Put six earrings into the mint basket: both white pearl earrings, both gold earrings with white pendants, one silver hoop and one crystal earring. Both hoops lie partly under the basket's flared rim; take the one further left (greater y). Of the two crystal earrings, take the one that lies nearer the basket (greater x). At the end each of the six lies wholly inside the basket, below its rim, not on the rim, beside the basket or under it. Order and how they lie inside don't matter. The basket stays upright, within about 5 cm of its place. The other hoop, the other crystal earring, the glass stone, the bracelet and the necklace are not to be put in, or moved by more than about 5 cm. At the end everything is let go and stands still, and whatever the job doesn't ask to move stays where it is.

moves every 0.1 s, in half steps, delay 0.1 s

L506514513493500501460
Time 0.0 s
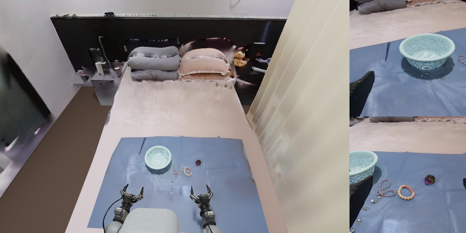C547 R542788375490525596600503509101e555770212 L438794377519528594598500480100e394765222

L511526527489500502460
L520540549481500503465
L528556561474500504485
L536562578473502506495
L540570585469502507500
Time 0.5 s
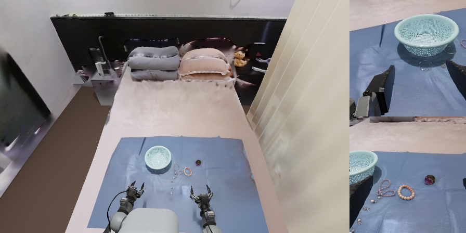C547 R542788375490525596600503509101e555770212 L442805386518545588598501480059e395773236

L538574590467502508500
L540572591467502506500e431500698
L537578591467502508500
L525586590465504515500e415434731
L522576580470504514500e465440691
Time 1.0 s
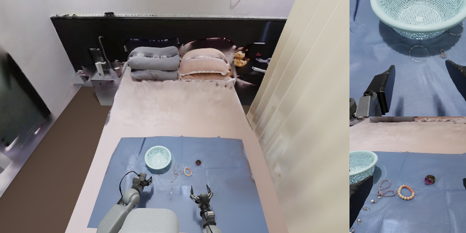C547 R542788375490525596600503509101e555770212 L452825406516570569598497479058e389778276

L511564568475502512500
L506554546481502509500
L503542533487502506500e508468574
L499530520491500505500
L498518515496500504500
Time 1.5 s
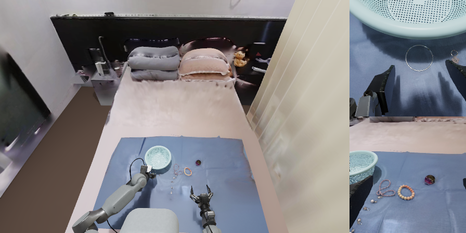C547 R542788375490525596600503509101e555770212 L456839418513583555598500478058e387768306

L501508504e496484522
L503504500e492484515
L496498504
hold
hold
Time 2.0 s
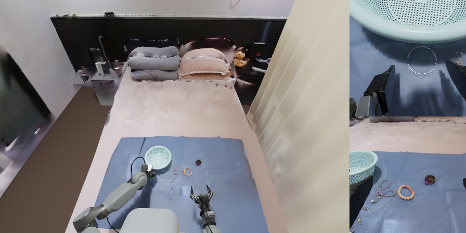C547 R542788375490525596600503509101e555770212 L456840420512584553597500478058e387765311

hold
L500506503
L501512504
L505514506e496480522
L508514506e492474529
L501510507
L501514504
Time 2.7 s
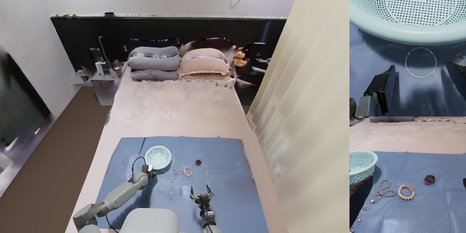C547 R542788375490525596600503509101e555770212 L457843421512584554598500478058e386763314

L506516503e498480521
L507514505e496476528
L500512506
L500512503
L503510500
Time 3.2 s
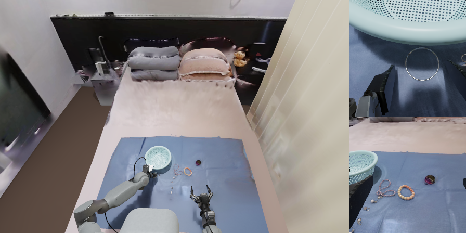C547 R542788375490525596600503509101e555770212 L457846422512584554598501478058e386759318

L506508500e496480520
L503508500e496476522
L496506501
L499506501
L501508499
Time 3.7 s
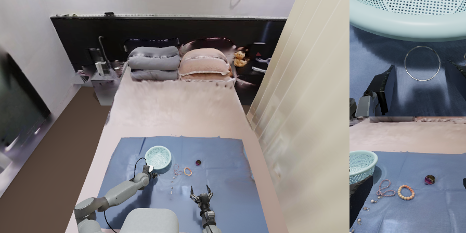C547 R542788375490525596600503509101e555770212 L457848422512584554598501478058e386756321

L503508500e499486514
L504508499e499482517
L499510496
L497514494
L500500500
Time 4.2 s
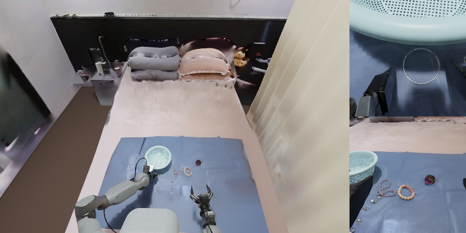C547 R542788375490525596600503509101e555770212 L458848423512583554598500478058e385754323

L500500500500500500500
hold
hold
L502502496
L500504497497500500479
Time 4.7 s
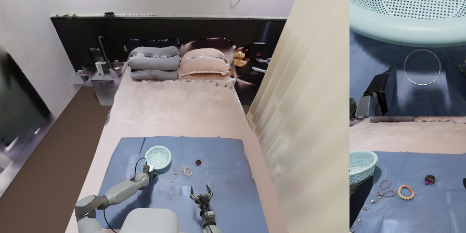C547 R542788375490525596600503509101e555770212 L458848423512583554598500478058e386754323

L501504499497502500479
L499504499499502501485
L496506498499500501495
L497506497499500501495
L497506497499500501495
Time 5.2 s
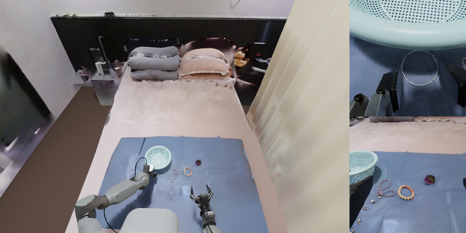C547 R542788375490525596600503509101e555770212 L458848423513583554597500477043e385754323

L496506496499500501505
L496506496
L497504497
L497504497
L492494485
L489484473
L485460454
L490438444
L494400452500500497500e444454480
L500374462e448442490
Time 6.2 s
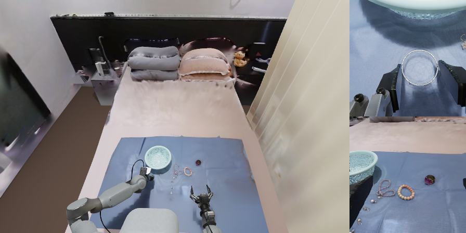C547 R542788375490525596600503509101e555770212 L453841413510585552598501478043e378751319

L520370525503504497500
L536388570
L544424614503500497500
L545456632e574472590
L542492635500498500500e588470593
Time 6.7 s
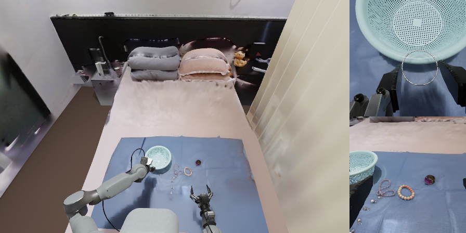C547 R542788375490525596600503509101e555770212 L459820423512586550597500476043e380742327

L536508638
L529548615499498501500
L520580593
L503596560e585504534
L498592537e571506525
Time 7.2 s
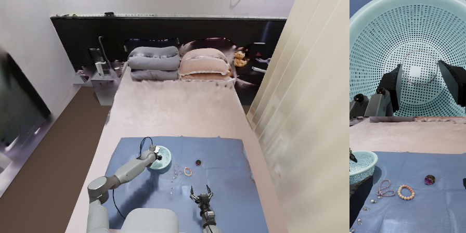C547 R542788375490525596600503509101e555770212 L468831449513586549597499476043e402741343

L493570522
L496550517
L499530511
L502518509
L505504506
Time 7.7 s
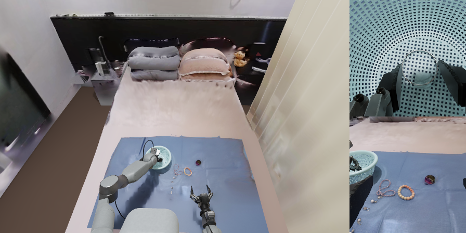C547 R542788375490525596600503509101e555770212 L467846453511586549597500477043e413743346

L508498503e508492506
L508496503e505492506
L507494505
L507494505
L507494505
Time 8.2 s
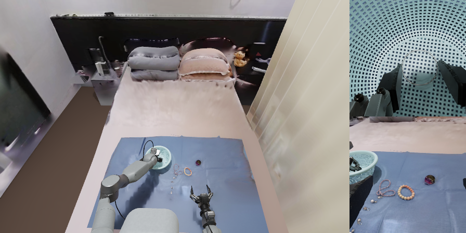C547 R542788375490525596600503509101e555770212 L467847454511586549597500477043e414742346

L507496502
L506496503
L504496502
L503496503
hold
hold
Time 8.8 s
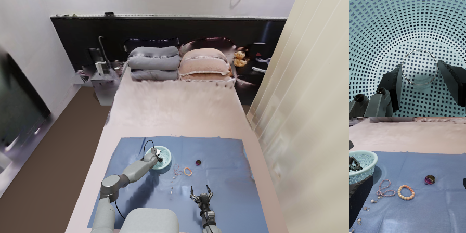C547 R542788375490525596600503509101e555770212 L468846454512586550597500477043e414742346

hold
hold
L500500500499500501514
L500500500499500501510
L499478493500500500507
L495458486
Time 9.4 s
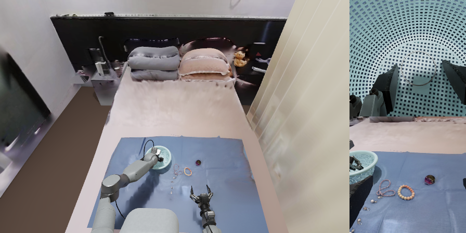C547 R542788375490525596600503509101e555770212 L468845454511586549597500477051e413741346

L495422477
L500398470501504499500e425446498
L507392439503508497494e407442487
L507398413504510502494
L519442375503510500488
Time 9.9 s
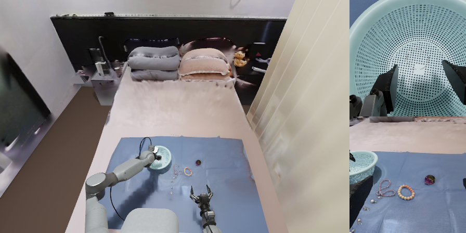C547 R542788375490525596600503509101e555770212 L465825445512586550597500477049e397733344

L529468360503510497488
L528518353500510497488
L524546360500510500488
L513582410499508501488
L505600463500508500491
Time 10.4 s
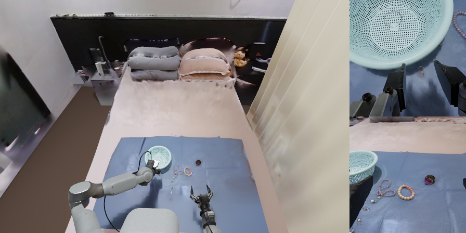C547 R542788375490525596600503509101e555770212 L470824416516584552596500471031e381733334

L494586500499504501495
L490570504
L495540507
L494530503
L496518498
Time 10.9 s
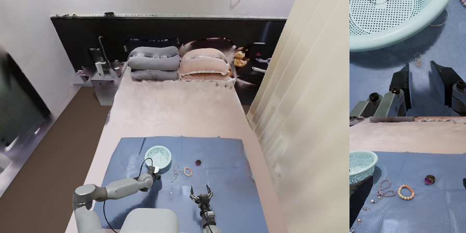C547 R542788375490525596600503509101e555770212 L470839415517584551595500468024e384739333

L497510497
L500504497
L500504497
L499504499
L499504499
hold
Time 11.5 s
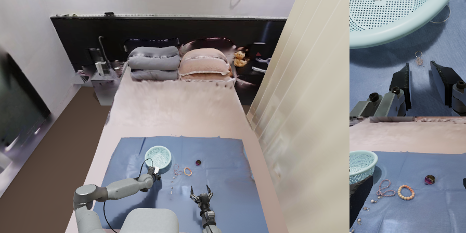C547 R542788375490525596600503509101e555770212 L470841415517584551595500468024e385740333

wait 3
L503510506
L505522514
L505530517
L502530517
L501526513
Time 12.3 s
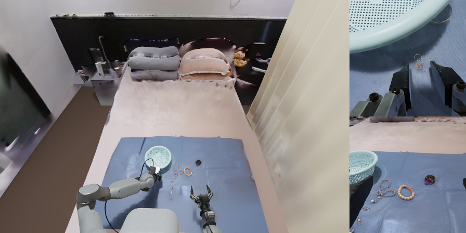C547 R542788375490525596600503509101e555770212 L471845417517584551595500468024e388741334

L500520508
L498514504
L500508503
L500506500501498499482
L500506497500500500482
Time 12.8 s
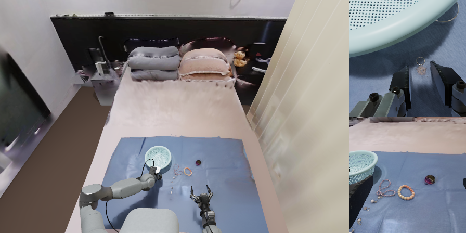C547 R542788375490525596600503509101e555770212 L471848419517584552595500468021e390743335

L497506497500500500488
L494504497
L496504496
L496504496
L497504497
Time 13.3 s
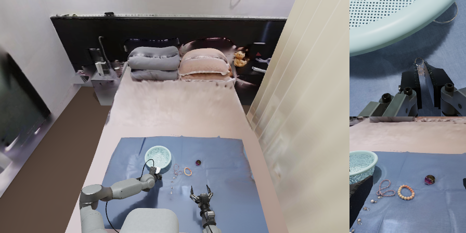C547 R542788375490525596600503509101e555770212 L472848419517583552595500468009e389743335

L497504497
L497504497
L497504497
L499492487
L500482476
L507450469
L514422471
L516384494
L514364509
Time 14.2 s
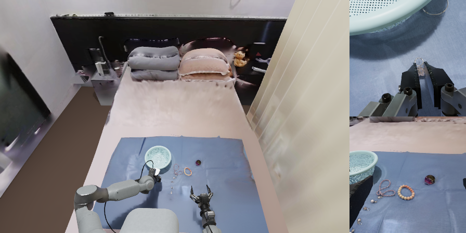C547 R542788375490525596600503509101e555770212 L470840411516585551595501469009e385740333

L504376558e487462509
L498400593e505466520
L484438622
L481462636
L476492638
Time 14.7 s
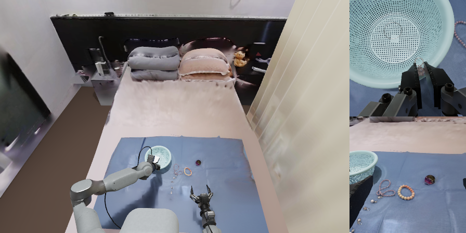C547 R542788375490525596600503509101e555770212 L470820427518584551594500467009e385732337

L476506638
L480542618
L483572600e589512538
L489588562e581522526
L490586539503498503500
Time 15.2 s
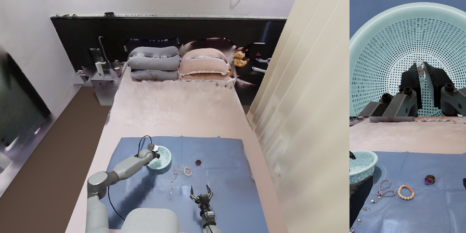C547 R542788375490525596600503509101e555770212 L467830454519584551595499467009e402733346

L495568524
L498552515
L499526514
L502514511
L504502507
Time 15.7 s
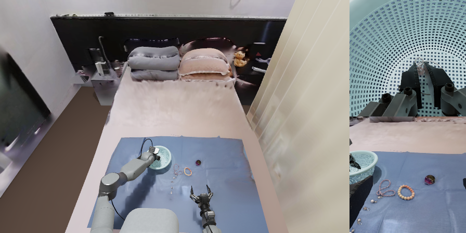C547 R542788375490525596600503509101e555770212 L466844458517584552595500468009e413739348

L505496506
L505492506
L505492506
L507492505
L507492505
L507494505
L504494504
L503496503
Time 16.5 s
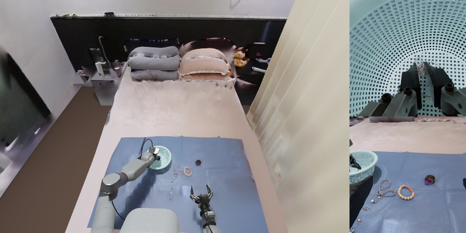C547 R542788375490525596600503509101e555770212 L467845459517584552595500468009e414739348

hold
hold
hold
L500500500500500500510
L500498500500500500510
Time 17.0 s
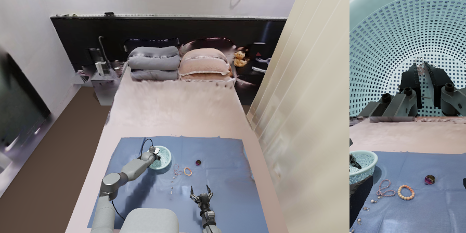C547 R542788375490525596600503509101e555770212 L467844459517583552595500468009e414739348

L497478494500500500508
L495458488
L495426477500498500500
L502404466
L531400439500498497500
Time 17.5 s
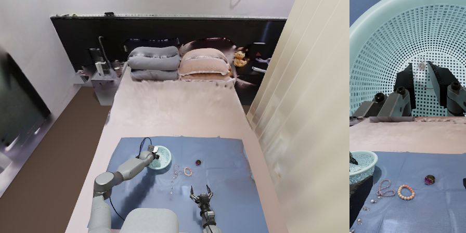C547 R542788375490525596600503509101e555770212 L464834456515584553595501470018e406735347

L554408416
L586444389499500499517e468482491
L596470386499500499517e493496498
L599498383497500500513
L596516383497498500500
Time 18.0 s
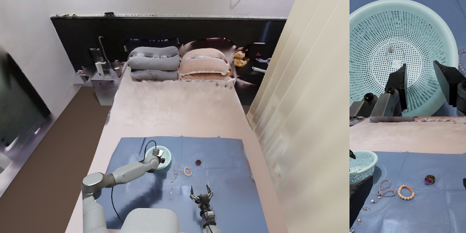C547 R542788375490525596600503509101e555770212 L478818436513583554597501475032e396731345

L595542387
L589562392497498500500
L562582417
L547588436497498500500e541568479
L519576464e526556479
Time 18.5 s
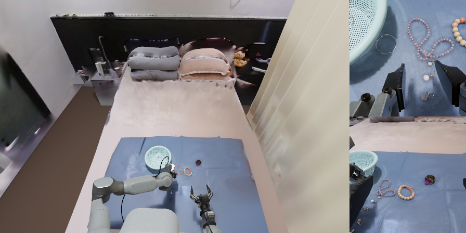C547 R542788375490525596600503509101e555770212 L498829413512583554597501477034e405741344

L513564469
L508536485
L503528486
L502516493
L500510494
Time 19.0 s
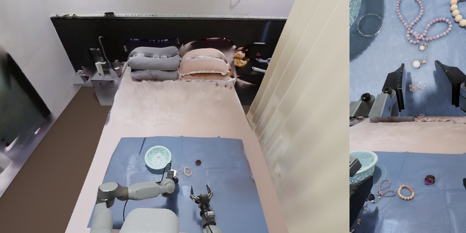C547 R542788375490525596600503509101e555770212 L501840409512583554598500479034e409749341

L499504496
L499504496
L500504494
L499504496
L500502497
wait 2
L501512504
L504522510
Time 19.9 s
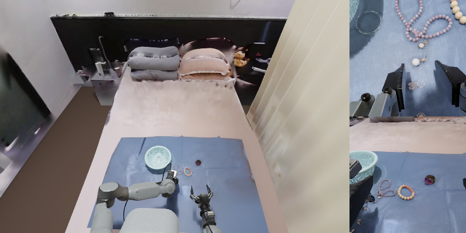C547 R542788375490525596600503509101e555770212 L501841408511584554598500478034e410749341

L502530514
L501530516
L498526513
L500522508
L500514506
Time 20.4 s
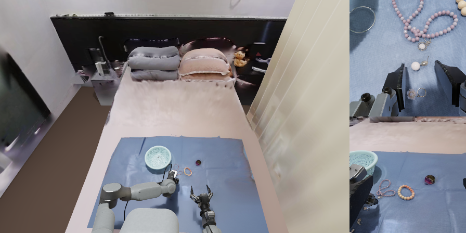C547 R542788375490525596600503509101e555770212 L502847411511584554598500478034e413751341

L500508503
L499504501500500500479
L499504501500500500479
L497504500499500501484
L497504500499500501492e499510493
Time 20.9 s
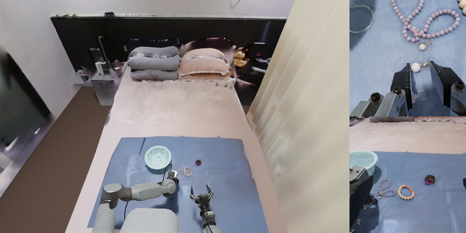C547 R542788375490525596600503509101e555770212 L502848411512584554598500478023e413752341

L497504500499500501492e499510493
L499504499499498499492
L497502497
L497502497
L499502499
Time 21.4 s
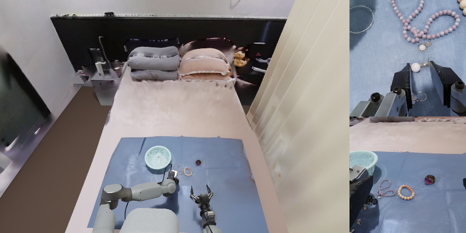C547 R542788375490525596600503509101e555770212 L502848412512584554598500479023e413752340

L499502499
hold
L496488501
L494472503
L492438510
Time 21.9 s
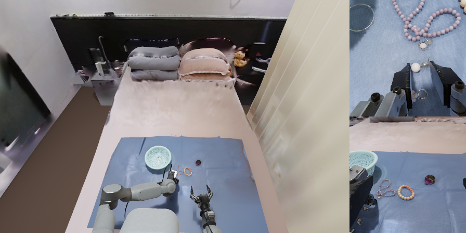C547 R542788375490525596600503509101e555770212 L501848411511584553598500479023e412752340

L498406518
L491380535
L484370545e463464510
L460388575506500497490e460462507
L446414592
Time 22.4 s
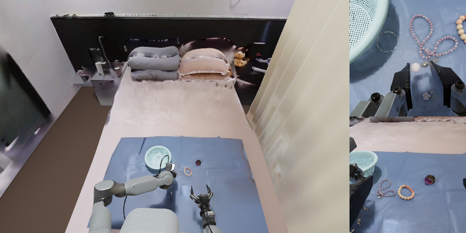C547 R542788375490525596600503509101e555770212 L496827416511585552598501478023e405745342

L424450607
L421468615
L418492615
L419506617
L431542603
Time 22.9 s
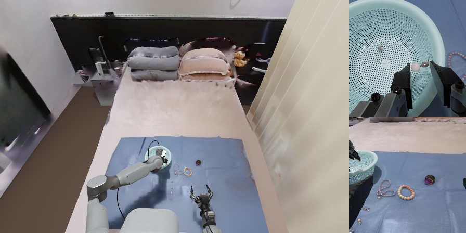C547 R542788375490525596600503509101e555770212 L480820440513584553597499477023e401737344

L446570589e550498519
L472588558e559512517
L481584542
L495566524
L497552514
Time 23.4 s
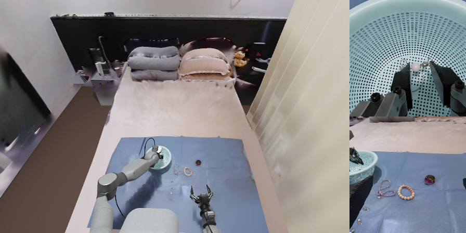C547 R542788375490525596600503509101e555770212 L472838456512584553598499478022e412739347

L497528514
L499516511
L502504509
L504496504
L504492504
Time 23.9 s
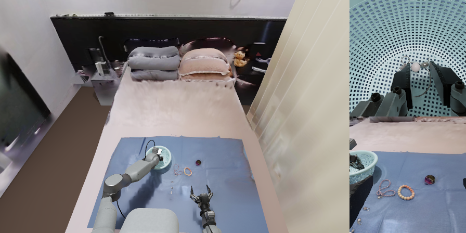C547 R542788375490525596600503509101e555770212 L471845457511584553598500479022e418742347

L505492506
L503492506
L503492506
L504494504
L501494504
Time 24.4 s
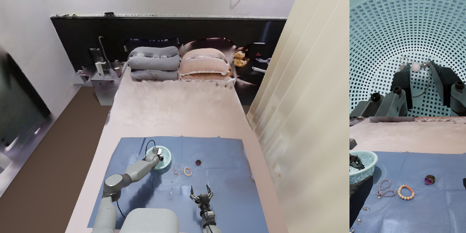C547 R542788375490525596600503509101e555770212 L471845457512584553598500479022e418742347

L503496503
hold
hold
hold
L501500501501500501514
L500500500501500501510
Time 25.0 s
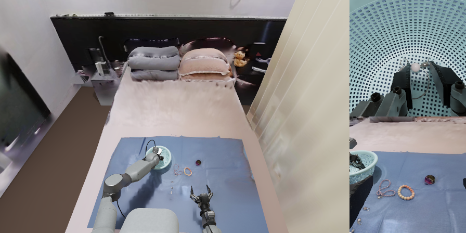C547 R542788375490525596600503509101e555770212 L471844458511584554598500479023e417741347

L499480493500500500507
L496462487
L498428480501498499500
L503406470503496497500
L529400446503496497500
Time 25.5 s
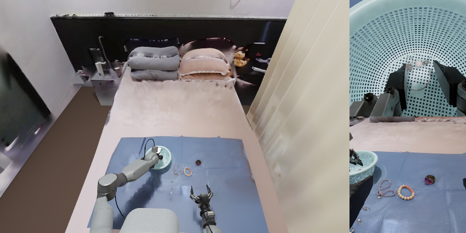C547 R542788375490525596600503509101e555770212 L469835455509583555598501481031e410739347

L549406426504494499500
L582438406504494496500
L594466398504492496500e506518495
L600502390501492499500e530536494
L603516393501494499500
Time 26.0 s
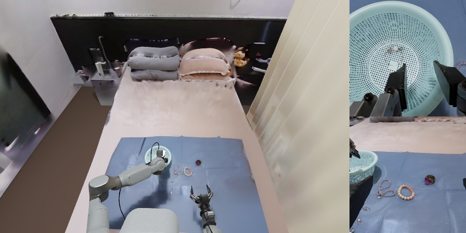C547 R542788375490525596600503509101e555770212 L482818437504581559600501491031e403739344

L594546401501492499500
L584568411503492500500
L561586428500492500500
L539590448500492500500
L515572472501494501500e537546475
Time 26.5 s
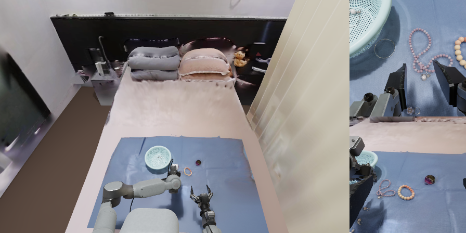C547 R542788375490525596600503509101e555770212 L503830417501579562600500499031e417751342

L511560476e528538477
L508540485
L506524492
L503510494
L500506494
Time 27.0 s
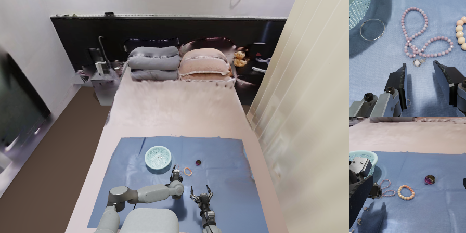C547 R542788375490525596600503509101e555770212 L505840414500579562600500500031e422757339

L500504497
L500504497
L500504497
L500504497
hold
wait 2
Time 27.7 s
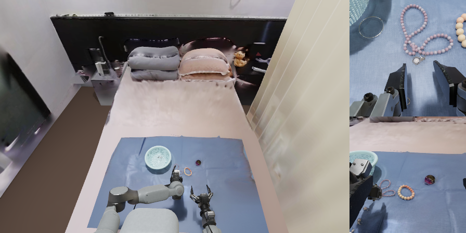C547 R542788375490525596600503509101e555770212 L505841413500579562600500500031e423757338

hold
L498510507
L499522514
L496528517
L498530515
L498524513
L497520508
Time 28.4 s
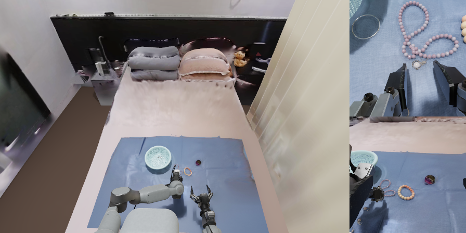C547 R542788375490525596600503509101e555770212 L506846416500579562600500500031e425758338

L498514504
L499510501
L499506499500498500482
L497506497499498501482
L496506496499500501487
